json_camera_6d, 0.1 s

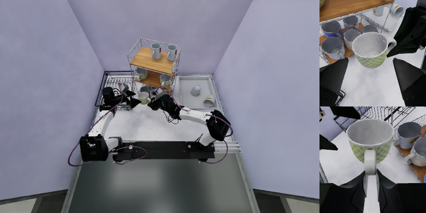R -75 -23 880, -78 -35 52, 62 -52 59, 17. L -166 -66 850, 84 -36 40, 54 64 -55, 91. Camera 956, -1 -50 -87
{"right": {"position": [-0.075, -0.023, 0.880], "rotation": [-0.067, -0.780, -0.622, 0.622, -0.520, 0.585], "gripper": 0.017}, "left": {"position": [-0.166, -0.066, 0.850], "rotation": [0.056, -0.678, -0.733, 0.538, 0.639, -0.550], "gripper": 0.091}}

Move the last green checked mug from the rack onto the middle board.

{"right": {"position": [-0.069, -0.040, 0.848], "rotation": [-0.001, -0.753, -0.658, 0.787, -0.406, 0.464], "gripper": 0.000}, "left": {"position": [-0.187, -0.035, 0.861], "rotation": [0.020, -0.784, -0.620, 0.678, 0.466, -0.568], "gripper": 0.091}}
